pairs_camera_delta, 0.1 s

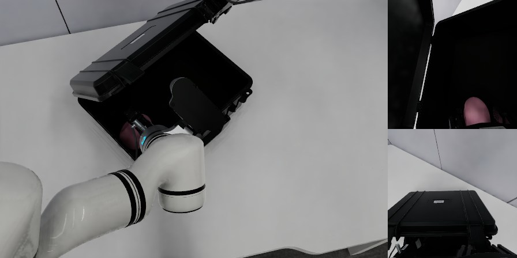R 39 -183 660, -22 19 96, 71 -64 29, 22. L -90 -6 818, -23 -20 95, 69 65 31, 60. Camera 824, 0 -41 -91

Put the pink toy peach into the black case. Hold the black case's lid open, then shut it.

R: position x=+0 y=+0 z=+0 rotation rx=+0.0 ry=+0.0 rz=-0.1 grip=-11 | L: position x=+0 y=-3 z=-42 rotation rx=+0.1 ry=-0.3 rz=-0.4 grip=+1
